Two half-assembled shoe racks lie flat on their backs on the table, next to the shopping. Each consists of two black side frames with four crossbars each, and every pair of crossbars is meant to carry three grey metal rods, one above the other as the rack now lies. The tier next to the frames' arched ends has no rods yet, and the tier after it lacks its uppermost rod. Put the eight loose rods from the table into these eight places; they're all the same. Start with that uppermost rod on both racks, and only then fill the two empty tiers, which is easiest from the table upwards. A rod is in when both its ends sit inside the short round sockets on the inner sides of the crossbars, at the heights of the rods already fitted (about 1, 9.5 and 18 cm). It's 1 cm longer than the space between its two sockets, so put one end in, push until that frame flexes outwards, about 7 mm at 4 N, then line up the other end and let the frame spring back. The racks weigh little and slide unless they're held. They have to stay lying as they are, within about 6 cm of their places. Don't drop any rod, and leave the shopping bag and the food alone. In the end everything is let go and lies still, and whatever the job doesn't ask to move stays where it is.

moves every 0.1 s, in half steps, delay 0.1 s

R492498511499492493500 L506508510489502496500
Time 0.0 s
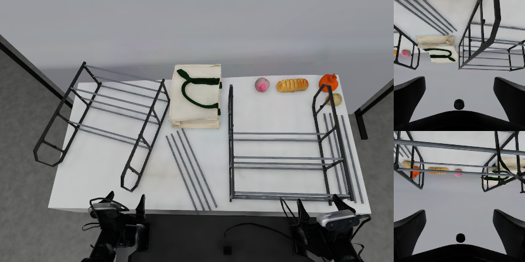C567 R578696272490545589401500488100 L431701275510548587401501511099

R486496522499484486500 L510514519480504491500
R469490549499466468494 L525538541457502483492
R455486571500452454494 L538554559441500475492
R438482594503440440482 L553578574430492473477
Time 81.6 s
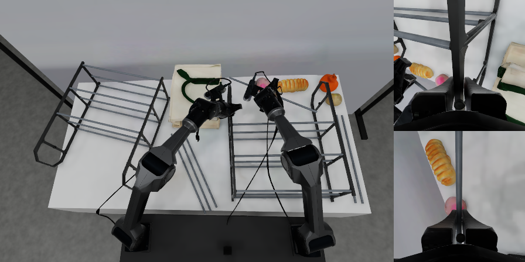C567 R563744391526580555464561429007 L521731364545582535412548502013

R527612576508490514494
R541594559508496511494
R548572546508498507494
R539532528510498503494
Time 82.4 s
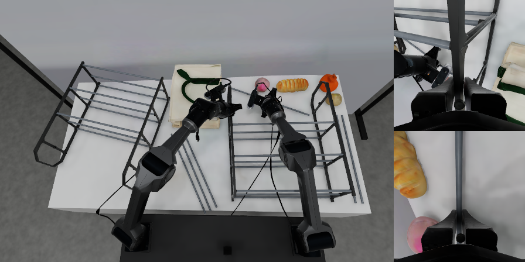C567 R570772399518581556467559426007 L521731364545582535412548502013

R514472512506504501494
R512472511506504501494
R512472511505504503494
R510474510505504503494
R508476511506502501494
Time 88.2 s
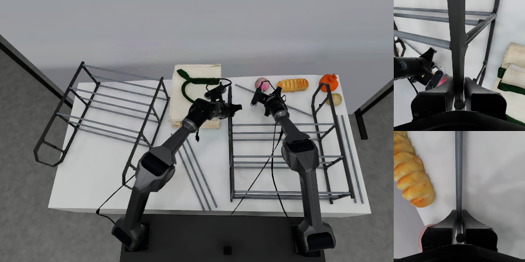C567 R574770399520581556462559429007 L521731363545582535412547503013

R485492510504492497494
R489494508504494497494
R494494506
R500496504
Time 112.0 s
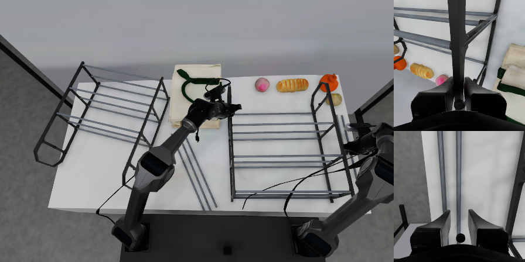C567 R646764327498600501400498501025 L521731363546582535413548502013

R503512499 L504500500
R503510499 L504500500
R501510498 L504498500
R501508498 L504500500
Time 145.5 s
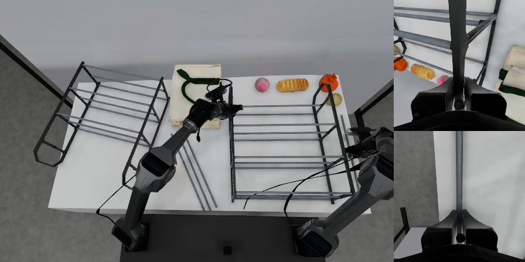C567 R653773327499600500400499500008 L522731363546582535412548502013

hold
hold
hold
hold
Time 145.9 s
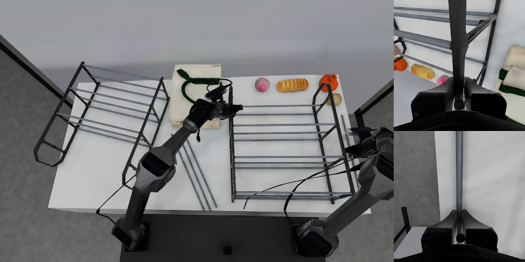C567 R653773327500600501400500500008 L522731363546582535412548502013

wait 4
R499482502
R500462504
R499422518505496498494
R501380532508492498494
R497340560517484493494
R489320578523478492494
R463322594524470486494
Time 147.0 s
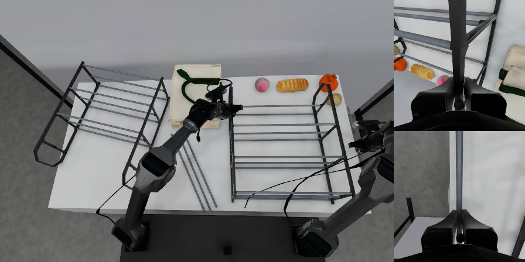C567 R656756334504599509400504495008 L522731363546582535412548502013

R441328600523466483494
R415344602519462478494
R402354601517460473494
R386366600514458469494
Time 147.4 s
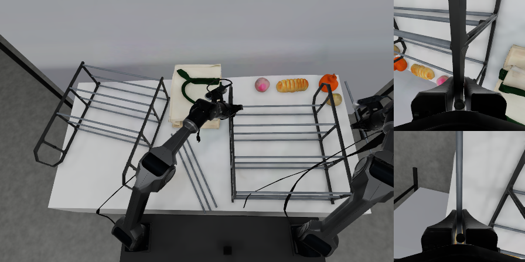C567 R648736350510597522403515480008 L522731363546582535412548502013

R379376596513456464494
R368394592511456463494
R362410591509456462494
R354428589508458464494
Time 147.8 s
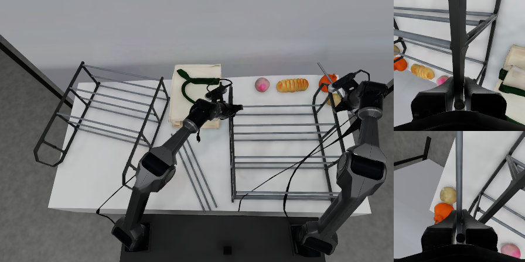C567 R626720369522591534418537455008 L522731363546582535412548502013

R350444587508458464494
R348464583509462466494
R347474581509462466494
R346480582517466468494
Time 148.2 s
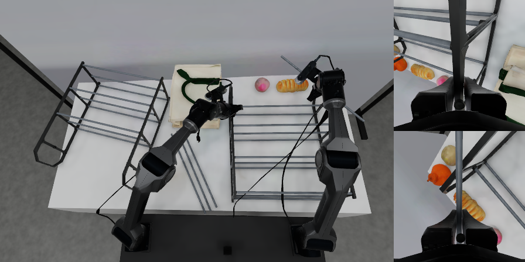C567 R605716383528585544438551441008 L522731363546582535412548502013

R347480585524470472494
R359486578528476481494
R373490570530480487494
R411502550524486493494
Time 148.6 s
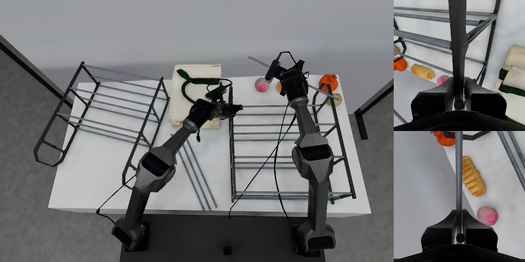C567 R578720399529575560460566436008 L522731363546582535412548502013

R447508535519492494494
R484514512511496497494
R505520496506496497494
R508508486504494497494
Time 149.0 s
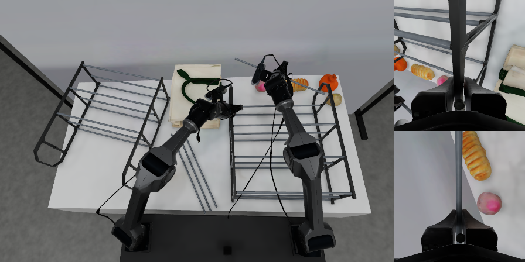C567 R572729402527571565466570437008 L522731363546582535412548502013

R510484485505494498494
R509462491509498500494
R505452498509500500494
R503454499507502499494
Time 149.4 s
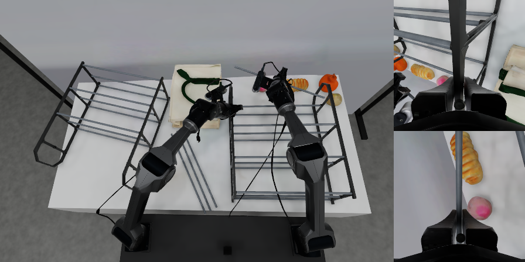C567 R573732400524572566468570436008 L522731363546582535412548502013

R503458499507504499494
R503458499507504499494
R503458499507504499494
R501466498
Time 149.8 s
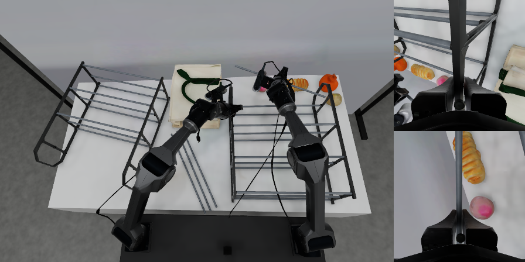C567 R573729400525570567468571438008 L522731363546582535412548502013

R499480497
R499492497
hold
hold
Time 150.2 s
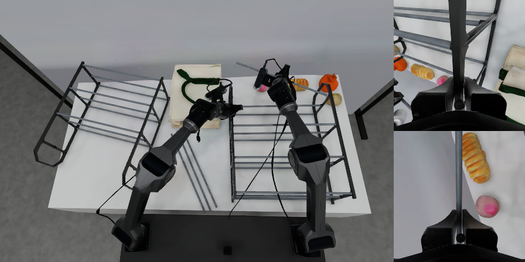C567 R574727400526569568467572439008 L522731363546582535412548502013

hold
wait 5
R499500497
R501500494
R506500494497500501494
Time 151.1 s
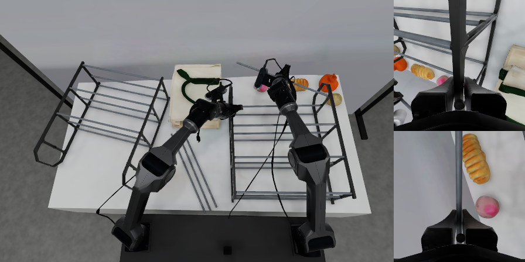C567 R574726400526569568467572439008 L522731363546582535412548502013

R508502493
R508506493497496501494 L499500502
R509506491496496500494
R510506494496494503494 L496500503
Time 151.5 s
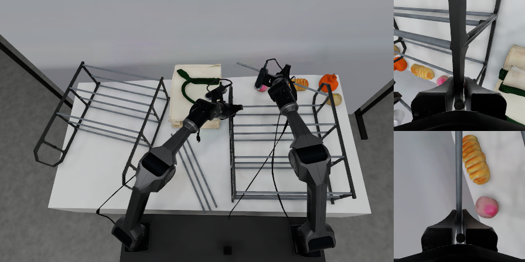C567 R574726399526569567468572438008 L522731363546582535412548502013

R511506497496494503494
R506506497496492503494
R504506497495490502494 L496500503
R504506497495488502494 L496500503
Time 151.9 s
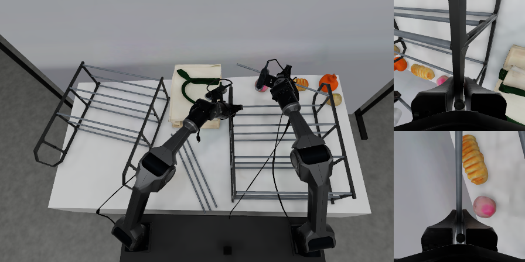C567 R574726399523571567469570436008 L522731363546582535412548502013

R504504497495486502494 L495500502
R504502493495486502494 L496502503
R503502490495486502494 L496500503
R504504484494482499494 L494502503
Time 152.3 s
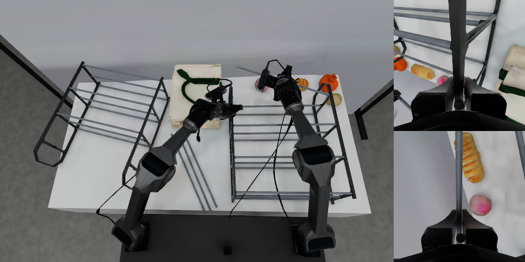C567 R574726397519573565470567432008 L522731363546582535412548502013

R506506481491482500494 L494502503
R507504488496486500494 L494502503
R509502496498492499494 L494502503
R509504500499494497494 L494502503
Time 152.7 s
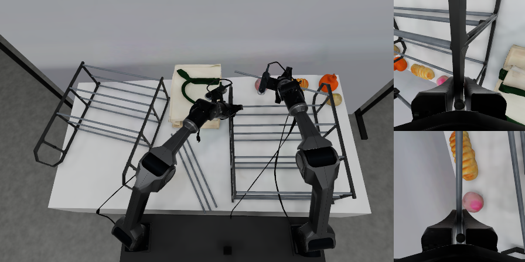C567 R573726394513576563474564428008 L522731363546582535412548502013

R511504501 L494502503
R511504501 L494502503
R511504501 L494502503
R511504504 L494502503
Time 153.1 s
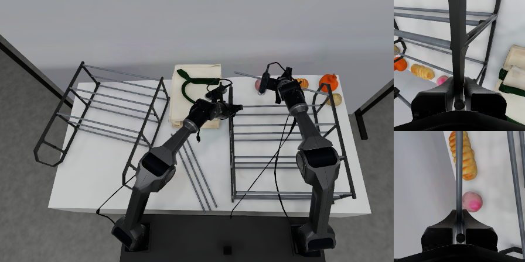C567 R573726394513577563475564427007 L522731363546582535412548502013

R511502504 L494502503
R511500506 L494502503
R510500503 L494502503
R508500502 L494502503
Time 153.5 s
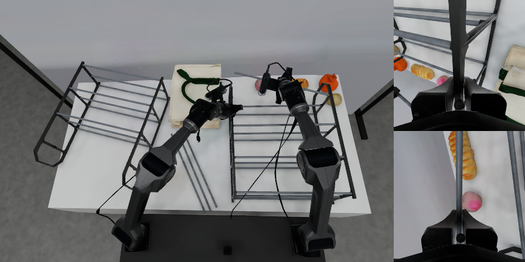C567 R574726394512577563475564427007 L522731363546582535412548502013

R505500503 L494502503
R504500502 L494502503
R504500502 L494502503
R504500502 L494502503
R504500502 L494502503
L494502503
R504498502 L494502503
L494502503
L494502503
L494502503
L494502503
R501498489496494503494 L494502503
R500500479493486505494 L494502503
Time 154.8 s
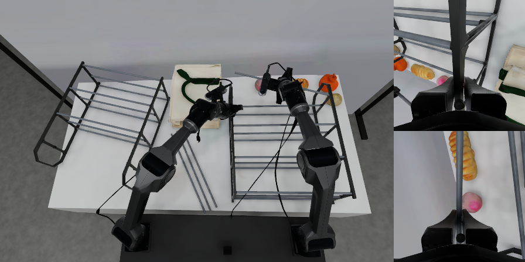C567 R574727394512577563476564427007 L522731363546582535412548502013

R499502468488480505494 L492502502
R499500463486480504494 L491502504
R499500461485480503494 L491504504
R498502458483480502494 L489504503501500503490
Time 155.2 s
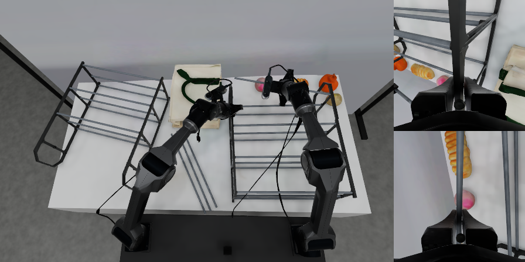C567 R574727390504580560483560422007 L522731363546582535413548502013

R498502458483482502494 L489504503
R499500461486482501494 L489504503
R499500465488486500494 L489504503
R497500471491490500494 L489504503
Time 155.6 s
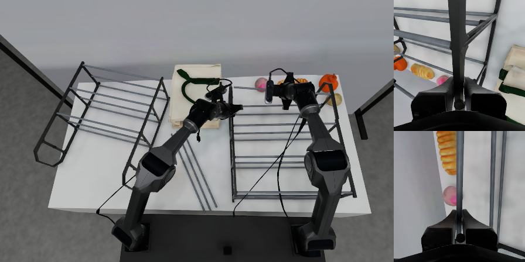C567 R574728385498585553492553416007 L522731363546582535413548502013

R498498478493494501494 L489504503
R500496484 L489502503
R500494488 L489504503
R500494491 L489504503
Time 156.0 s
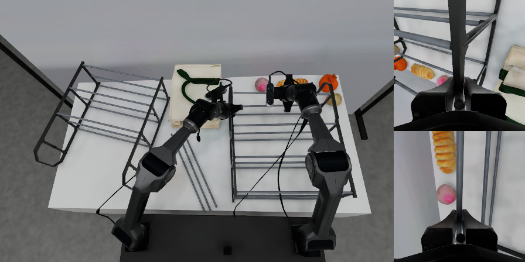C567 R574729383497586550497550414007 L522731363546582535413548502013

R500494491 L489504503
R500492491 L489504503
R499492493 L489504503
R500494496 L489504503
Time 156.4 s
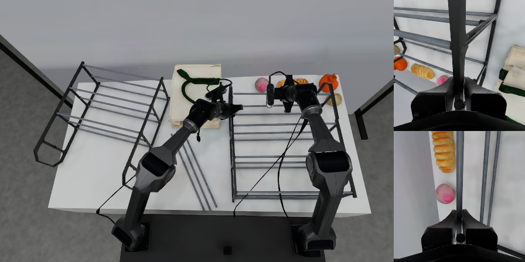C567 R574729382496586550498550413007 L522731363546582535413548502013

R499494497 L489504503
R499496497 L489504503
R499496497 L489504503
L489504503
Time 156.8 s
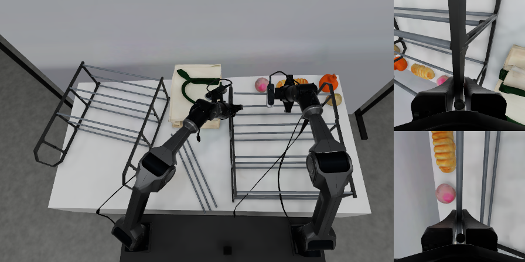C567 R574728382496586550496550414007 L522731363546582535413549502013

L489504503
L489504503
L489504503
L489504503
R499506497498498499494 L489504503
R497508494499496497494 L488504505
R498512492498496495494 L489504503
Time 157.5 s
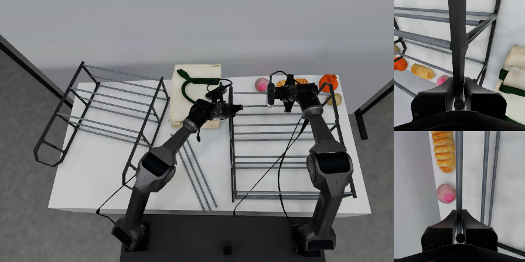C567 R574728382496586550496550414008 L522731363546582535413548502013

R498512492498494495494 L489502503
R496512495500494496494 L488504505
R496510498500494496494 L488504505
R493510501500496496494 L491502504
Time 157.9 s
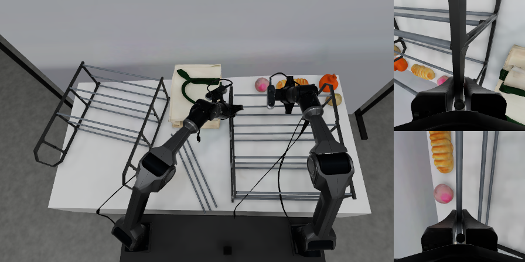C567 R574728380496587549497549413008 L522731363546582535413548502013

R490508501 L494502503
R488510500 L494502503
R488510500 L492502502
R489510503 L491502504
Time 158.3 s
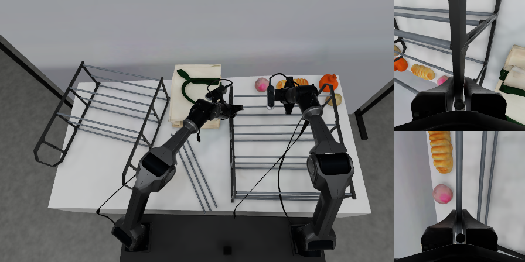C567 R574729380497587549498549413008 L522731363546582535413548502013

R489510503 L491502504
R489512503 L491502504
R489512503 L492502502
R491512504 L491502504
R489512503 L491502504
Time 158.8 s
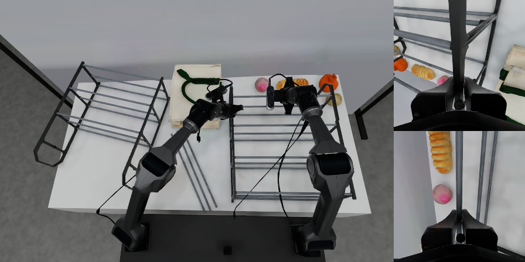C567 R574729380497587549499549413008 L522731363546582535413548502013

R489510503 L492502502
R489512503 L491502504
R489512503 L491502504
R491510504 L491502504
R492508502 L491502504
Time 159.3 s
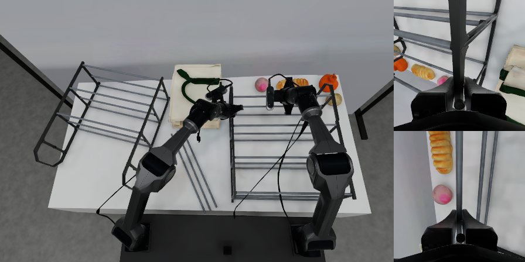C567 R574729380498587550499550413007 L522731363546582535413548502013

R492508502 L494502503
R492508502 L491502504
R493506501 L491502504
R495506502 L491502504
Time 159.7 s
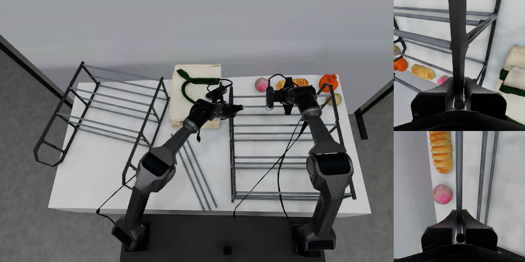C567 R573729380498587550499550413007 L522731363546582535413548502013

R495506502 L491502504
R495504502 L491502504
R495504502 L491502504
R496504500 L492502502
R496504500 L492502502
R496504500 L491502504
R496502498 L492502502
